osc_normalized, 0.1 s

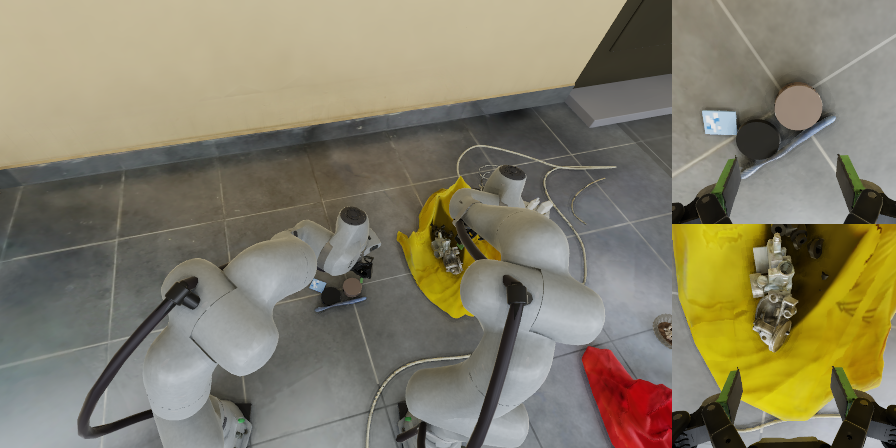R 527 -485 176, 0 0 -100, 42 -91 0, 82. L 425 -74 120, 1 -2 -100, -30 -95 1, 87. Camera -128 4 1224, 57 -3 -82, -1 -100 3

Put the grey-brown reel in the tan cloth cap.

[0.000, 0.000, 0.000, 0.000, 0.000, 0.000, -0.89, 0.002, -0.016, -0.023, 0.007, 0.003, 0.007, -0.99]
